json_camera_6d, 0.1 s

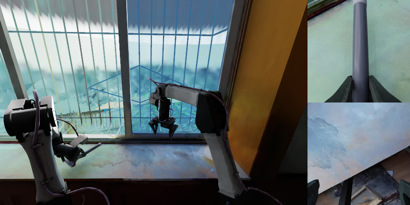R 49 169 662, -2 95 30, 84 18 -51, 89. L -407 297 710, 32 51 80, 85 21 -48, 17. Camera 552, 2 -95 -31
{"right": {"position": [0.049, 0.169, 0.662], "rotation": [0.546, -0.241, 0.802, 0.837, 0.184, -0.515], "gripper": 0.089}, "left": {"position": [-0.407, 0.297, 0.710], "rotation": [0.413, -0.833, 0.367, 0.852, 0.211, -0.480], "gripper": 0.017}}

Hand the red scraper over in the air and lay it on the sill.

{"right": {"position": [0.048, 0.171, 0.663], "rotation": [0.548, -0.242, 0.800, 0.836, 0.179, -0.518], "gripper": 0.090}, "left": {"position": [-0.424, 0.311, 0.712], "rotation": [0.405, -0.844, 0.351, 0.830, 0.178, -0.529], "gripper": 0.000}}
